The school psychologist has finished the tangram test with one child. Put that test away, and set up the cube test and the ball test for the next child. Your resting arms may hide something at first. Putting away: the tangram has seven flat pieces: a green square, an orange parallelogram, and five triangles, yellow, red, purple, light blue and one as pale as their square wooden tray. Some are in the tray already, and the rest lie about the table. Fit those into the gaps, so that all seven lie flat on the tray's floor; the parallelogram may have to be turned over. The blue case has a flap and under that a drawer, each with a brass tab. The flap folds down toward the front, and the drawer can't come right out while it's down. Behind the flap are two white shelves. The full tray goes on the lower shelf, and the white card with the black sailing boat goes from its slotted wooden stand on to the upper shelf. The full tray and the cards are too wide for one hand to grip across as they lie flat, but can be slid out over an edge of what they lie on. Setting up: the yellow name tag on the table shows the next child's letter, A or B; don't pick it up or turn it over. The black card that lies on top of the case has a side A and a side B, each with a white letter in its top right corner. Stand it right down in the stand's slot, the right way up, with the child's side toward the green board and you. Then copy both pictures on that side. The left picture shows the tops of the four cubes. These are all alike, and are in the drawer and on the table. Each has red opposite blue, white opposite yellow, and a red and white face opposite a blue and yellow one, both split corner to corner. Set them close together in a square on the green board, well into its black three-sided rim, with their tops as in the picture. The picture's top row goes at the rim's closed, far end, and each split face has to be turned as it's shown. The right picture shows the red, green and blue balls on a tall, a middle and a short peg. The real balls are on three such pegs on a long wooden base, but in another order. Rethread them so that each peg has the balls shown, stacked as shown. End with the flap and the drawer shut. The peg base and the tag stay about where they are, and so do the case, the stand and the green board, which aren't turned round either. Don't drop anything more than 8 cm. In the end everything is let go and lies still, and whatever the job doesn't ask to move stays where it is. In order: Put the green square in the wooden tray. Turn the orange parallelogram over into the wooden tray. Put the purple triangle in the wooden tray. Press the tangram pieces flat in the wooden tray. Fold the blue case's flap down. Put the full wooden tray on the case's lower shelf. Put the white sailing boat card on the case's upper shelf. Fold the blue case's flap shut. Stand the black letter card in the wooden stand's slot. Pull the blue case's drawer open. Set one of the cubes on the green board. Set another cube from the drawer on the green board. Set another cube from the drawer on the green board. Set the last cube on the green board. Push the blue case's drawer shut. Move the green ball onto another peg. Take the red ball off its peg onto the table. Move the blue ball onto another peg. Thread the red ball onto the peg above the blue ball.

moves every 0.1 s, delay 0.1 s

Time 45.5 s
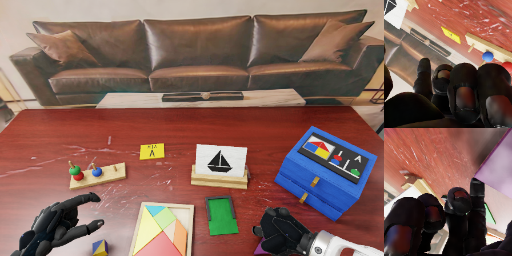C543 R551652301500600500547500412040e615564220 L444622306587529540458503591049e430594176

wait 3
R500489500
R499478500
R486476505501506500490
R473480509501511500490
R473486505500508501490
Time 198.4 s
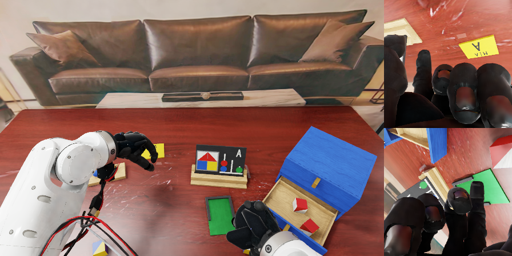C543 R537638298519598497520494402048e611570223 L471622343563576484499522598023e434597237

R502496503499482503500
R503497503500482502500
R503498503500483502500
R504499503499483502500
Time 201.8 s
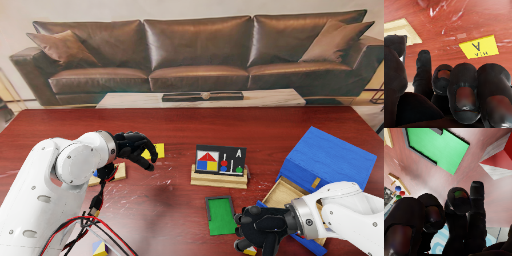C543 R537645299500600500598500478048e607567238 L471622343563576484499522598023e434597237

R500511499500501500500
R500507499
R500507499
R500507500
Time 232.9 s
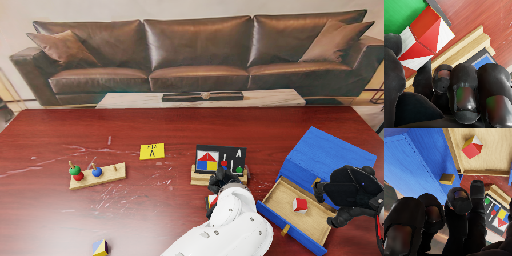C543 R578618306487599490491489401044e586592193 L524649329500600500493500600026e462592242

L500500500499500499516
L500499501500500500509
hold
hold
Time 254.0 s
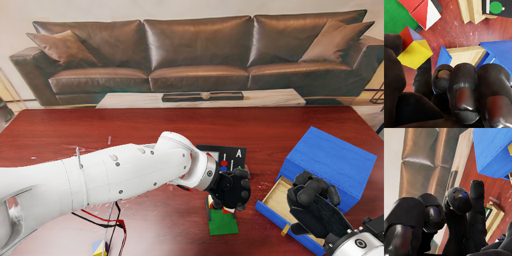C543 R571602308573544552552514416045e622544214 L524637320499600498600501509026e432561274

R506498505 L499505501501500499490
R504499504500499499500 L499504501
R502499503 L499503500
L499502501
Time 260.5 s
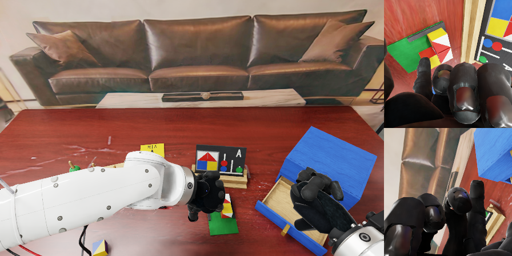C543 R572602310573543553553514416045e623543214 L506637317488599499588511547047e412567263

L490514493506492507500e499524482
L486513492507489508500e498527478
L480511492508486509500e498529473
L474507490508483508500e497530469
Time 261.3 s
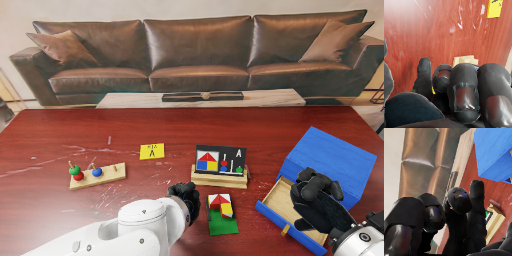C543 R572602310573543553553514416045e623543214 L484641315459590511554515583047e411585244

L449493477505475507500e497518462
L450493474504475506500e497514464
L454493473503477505500e497511468
L463495475502482504500e498507473
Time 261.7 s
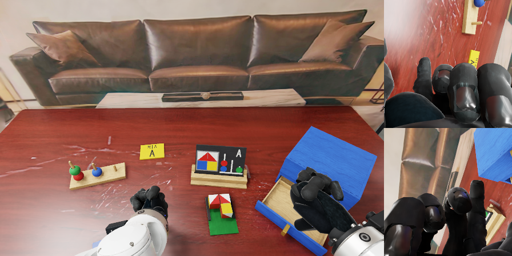C543 R572602310573543553553514416045e623543214 L462637307446584501520511597047e410592230

L472496480501486503500e498505479
L483498486501491501500e499503487
L494499494501497500500e499501494
L499499498
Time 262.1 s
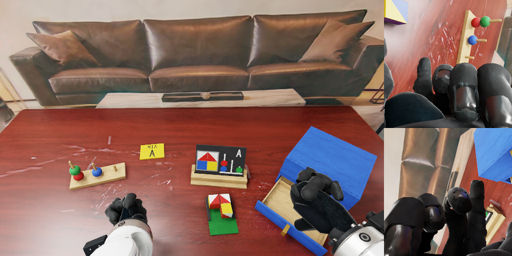C543 R572602310573543553553514416045e623543214 L452635300443582494503510600047e409593223

hold
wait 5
L489500496502495505500
L480501494503492509500
L484504493502493507500
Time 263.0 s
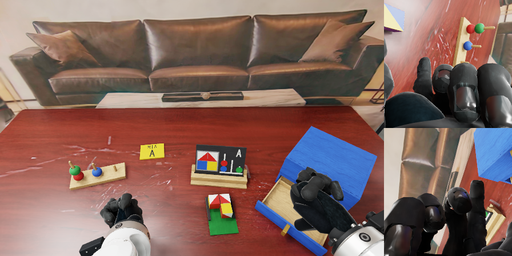C543 R572602310573543553553514416045e623543214 L449634300440579493497507600047e409594222

L488507494502494505500e508507488
L490508495502496505500e510508485
L493511494500496503500
L494509495500497503500
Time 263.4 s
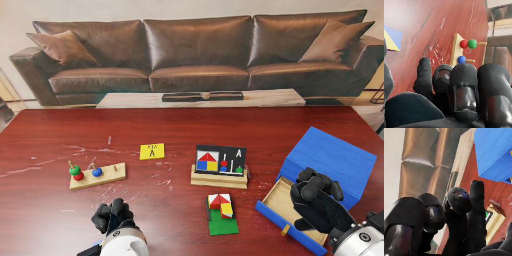C543 R572602310573543553553514416045e623543214 L443636298434574491489502599047e412595219

L494506497501497503500
L495506497500498502500e510506488
L496505498500498502500e512507485
L496507495500497501500
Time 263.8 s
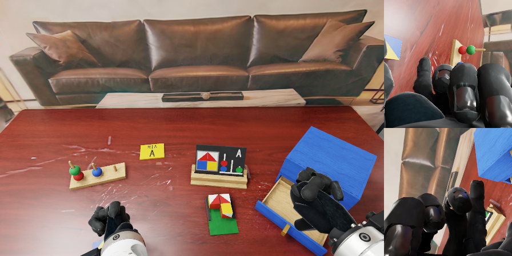C543 R572602310573543553553514416045e623543214 L440638297431572490486500599047e413597216

L498506496
L499503499
Le506503495
Le506503495
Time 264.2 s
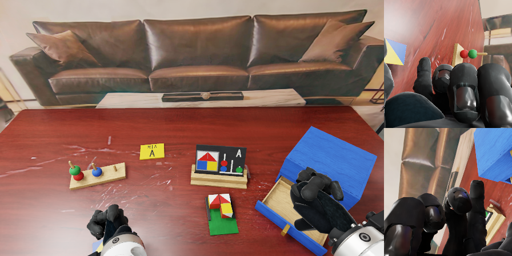C543 R572602310573543553553514416045e623543214 L439639297431571489484500599047e415598214

L502503498
L501502499
hold
hold
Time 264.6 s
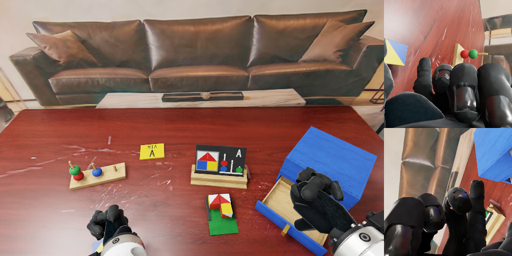C543 R572602310573543553553514416045e623543214 L439639296431571489484500599047e416598213

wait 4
L500508500
L500515500
L501512498
L501511498e509504492
L501511500e510504491
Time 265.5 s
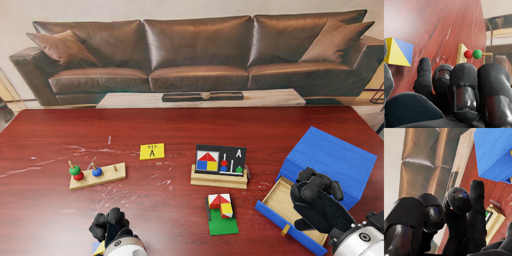C543 R572602310573543553553514416045e623543214 L439643297431571489484499599047e417599212

L500513497
L500507498
L500505499
L501506500
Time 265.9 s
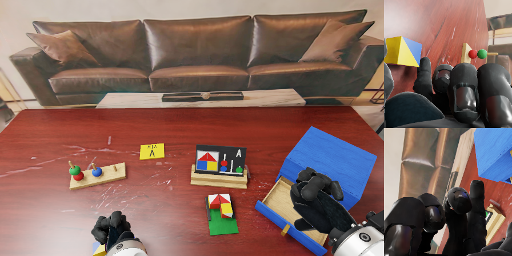C543 R572602310573543553553514416045e623543214 L439647296431571489484500599047e419599210

L500508500e507502495
L501508500e508503494
L501507498
L500504499
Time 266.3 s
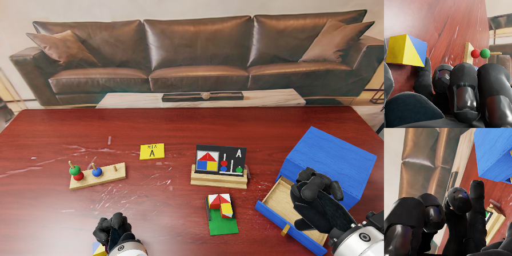C543 R572602310573543553553514416045e623543214 L439650296430571489484500599047e421600209

L500502499
L500502499
L500502499
L500502499
L500502499
L500502499
L500502499
L500502499499500501460
L500502499499500501460
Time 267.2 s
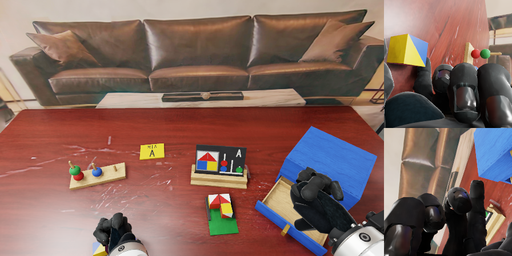C543 R572602310573543553553514416045e623543214 L439650296430571489484500599037e421600208

L501501500500500500485
L501500500500500500486
L501500500500501500486
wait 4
L500489500
L501477500
L511479503502500494490
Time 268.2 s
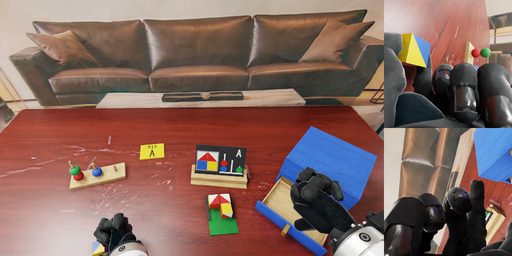C543 R572602310573543553553514416045e623543214 L440648296430571489485501599026e421600208

L520487505504501487490
L527493506505502484490
L529496507505502483490
L530497507504502482490
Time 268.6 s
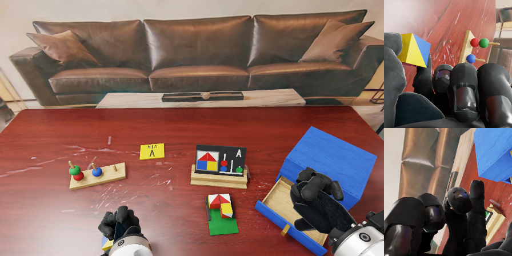C543 R572602310573543553553514416045e623543214 L451643298446584495488498599026e422600207

L529497507504502482490
L529497507505501483490
L529497506504501483490
L529497506504502483490
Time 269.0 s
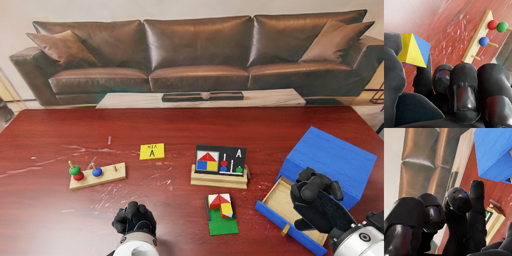C543 R572602310573543553553514416045e623543214 L462643301467594501490496599026e423601205

L528497507505502483490
L528498506504501483490
L528498506504501483490
L529498507504502483490
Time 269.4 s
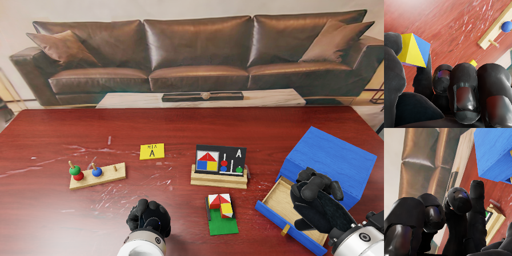C543 R572602310573543553553514416045e623543214 L475642304492599508493492599026e425601203

L527500506504502483490
L527500507504501483490
L527500506504501483490
L528500506504501483490
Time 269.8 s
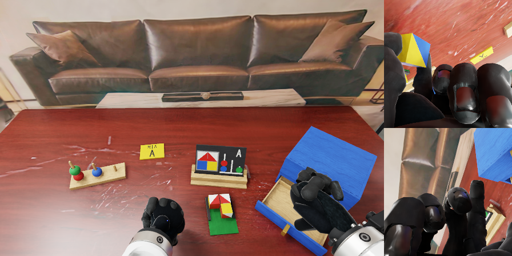C543 R572602310573543553553514416045e623543214 L488641306519597514494487599026e428601202

L527501506503501484490
L527501507503502484490
L527501508504502483490
L515502504502500491490
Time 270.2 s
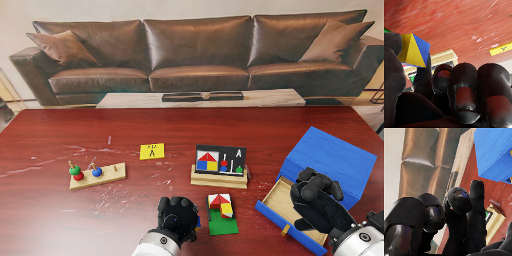C543 R572602310573543553553514416045e623543214 L501640309543588518494483598026e432602201

L513503503501500492490
L517500505502501489490
L516501505502501490490
L508501504501500495490
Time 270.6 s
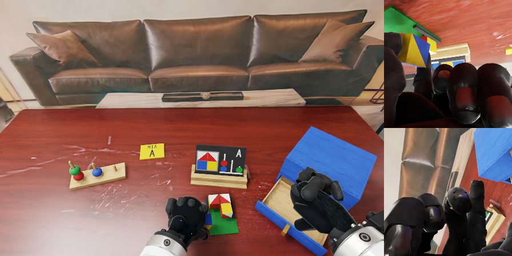C543 R572602310573543553553514416045e623543214 L508640310557580520493481598026e435602200

L507501504501500496490
L508499504502500495490
L508500504501500495490
L506500503501500496490
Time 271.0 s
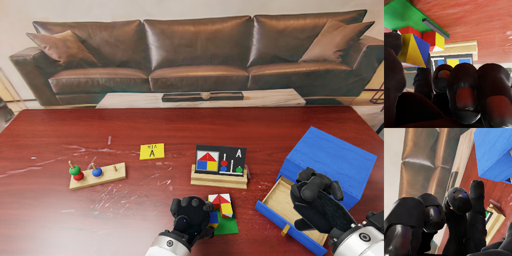C543 R572602310573543553553514416045e623543214 L512640311563575520492480598026e438603201

L505500504501500497490
L505500503501500497490
L506500503501500496490
L505500503501500497490
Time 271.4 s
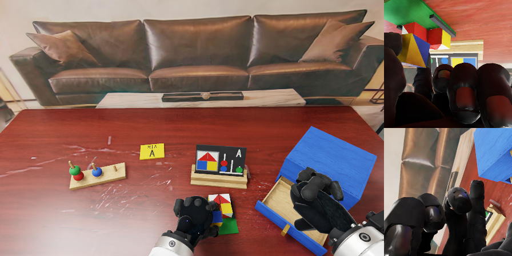C543 R572602310573543553553514416045e623543214 L515640312567571521491479597026e439603201

L501500503
L499500502
L499500502
L499500502
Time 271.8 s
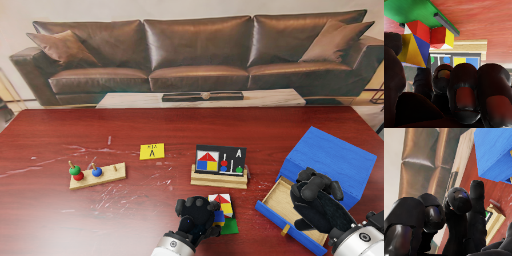C543 R572602310573543553553514416045e623543214 L516640312569570521491479597026e440603202

L498500502
hold
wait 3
L499507500495498499490
L499514500491496498490
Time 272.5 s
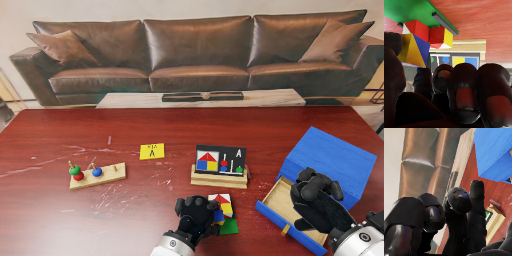C543 R572602310573543553553514416045e623543214 L516641312568570521490480598026e441603202

L500517500494497498490
L501516500
L500514500
L501507504
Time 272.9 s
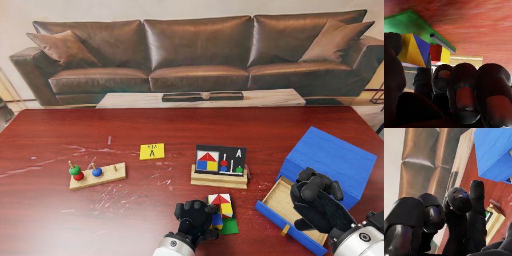C543 R572602310573543553553514416045e623543214 L515648312569570518487487598026e443603203

L501502508
L504499507
L506499504
L506499501
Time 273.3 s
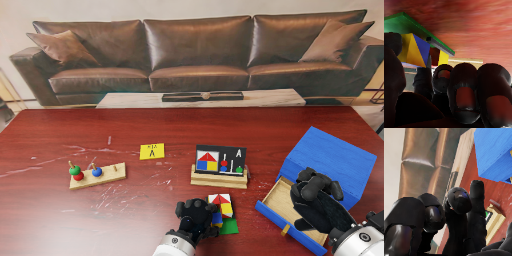C543 R572602310573543553553514416045e623543214 L516649314569570518487487598026e444603205

L504502500
L502505500
L501505500
L501503500
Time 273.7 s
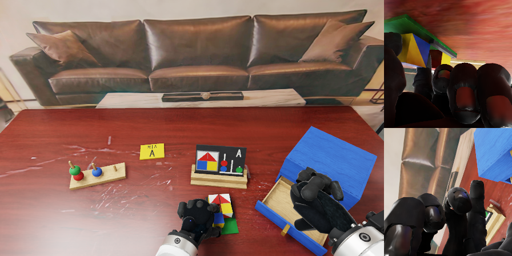C543 R572602310573543553553514416045e623543214 L517650315569570518487487598026e445603205

L500501500
hold
hold
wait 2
L500500499500500500516
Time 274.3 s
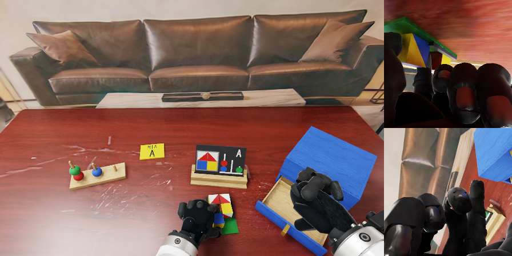C543 R572602310573543553553514416045e623543214 L517650315569570518487487598026e445603205

L500500499500500500516
L500500500500500500510
hold
hold
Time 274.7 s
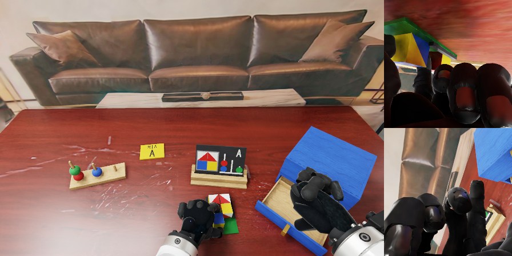C543 R572602310573543553553514416045e623543214 L517650315569570518487487598035e445603205

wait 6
L500495500
L500489500
L500481500
L500476499
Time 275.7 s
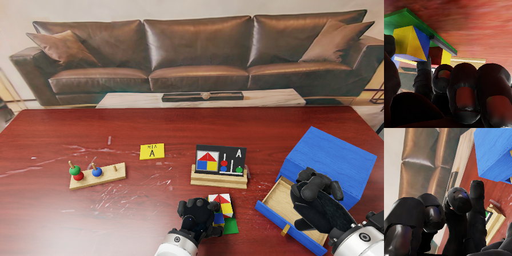C543 R572602310573543553553514416045e623543214 L517647315569570518487487598036e445603205

L501484499
L501494499
hold
hold
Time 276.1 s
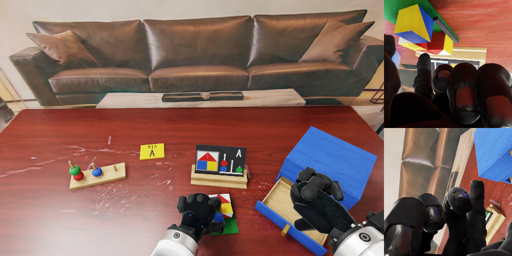C543 R572602310573543553553514416045e623543214 L517642315569570519487487598036e444603204

hold
L498500500505500506522
L496501501510499511522
L497501500512499512510
L497503498512500512500
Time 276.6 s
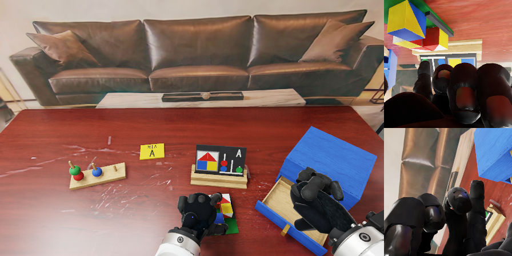C543 R572602310573543553553514416045e623543214 L516642315561574527488475596056e443603204

L497504498512500512500
L496504499512500512500
L497504499511500512500
L497503500512499513500
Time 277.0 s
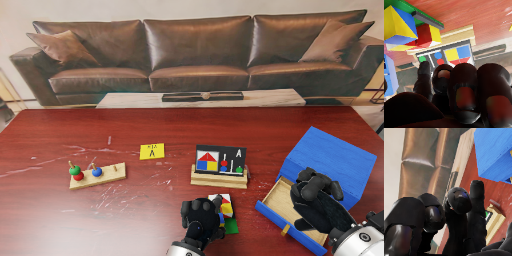C543 R572602310573543553553514416045e623543214 L514642315547578541493457590057e442603204

L497504501511499512500
L498506501510500510500
L499507504505500505500
L500508506
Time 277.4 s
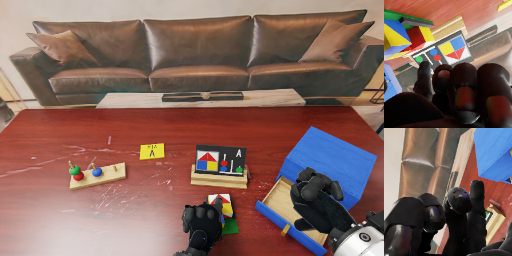C543 R572602310573543553553514416045e623543214 L513644315535577553500443582057e442603205

L500503510
L499500512
L500499512
L500499511
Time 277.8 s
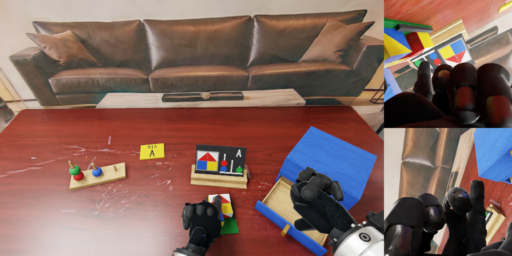C543 R572602310573543553553514416045e623543214 L512646318534577553501443582057e443603207

L500499509
L500499509
L500499509
L500499509
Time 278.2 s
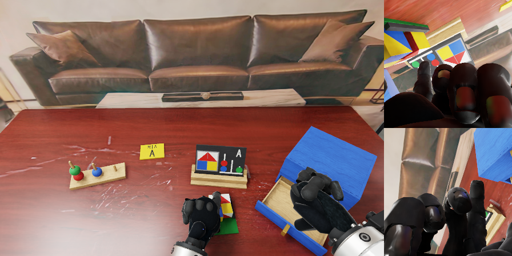C543 R572602310573543553553514416045e623543214 L512646321534577553501443582057e444603210

L500499506
L500499504
L500499502
hold
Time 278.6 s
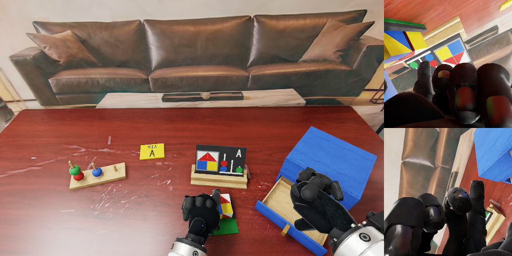C543 R572602310573543553553514416045e623543214 L512646323534577553501443582057e444603211

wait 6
R500500500500500500483 L501499491
R500500500500500500483 L502497481
R494514497497501500495 L499491480
R488528495493502500500 L495486484
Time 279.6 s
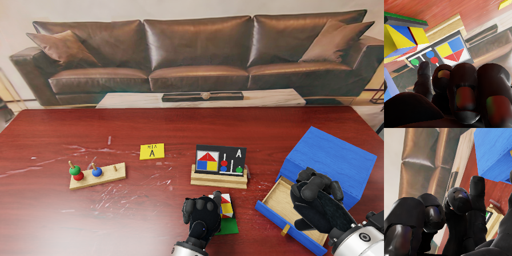C543 R572602310573543553553513416030e622544215 L512644320534577554500443582057e443603208

R485535494491502500500 L493481488
R491522496495502500500 L496489492
R491522496494502500500 L485493493497500500500
R489529495492502499500 L471493492495499499500
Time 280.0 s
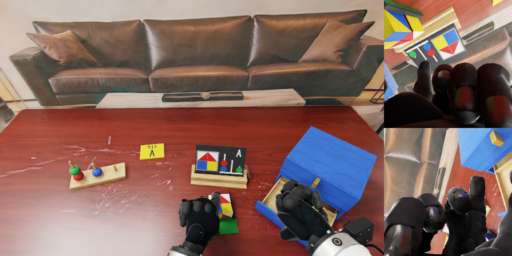C543 R568613308575548546550505414030e620552217 L510638316535578553500444583057e439603204

R486534495491502499500 L462490492495498499500
R491522497495502500500 L476495494497499500500
R491521497495502500500 L477495494497500500500
R489528495493502499500 L470494492495499500500
